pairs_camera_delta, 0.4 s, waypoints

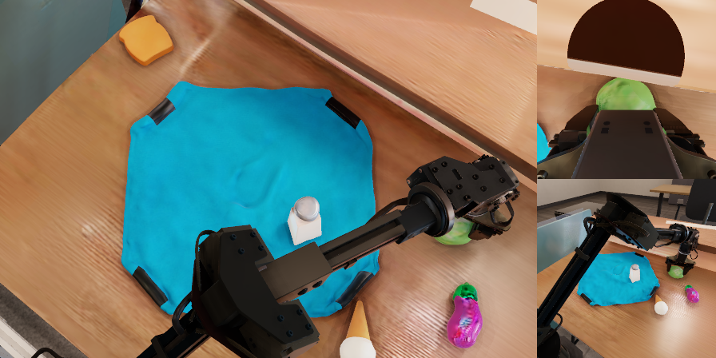R 213 45 769, 6 28 96, 88 43 -18, 52. Camera 754, 0 -38 -93

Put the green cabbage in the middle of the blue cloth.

position x=-62 y=-28 z=-53 rotation rx=+0.1 ry=+3.6 rz=+9.4 grip=-20
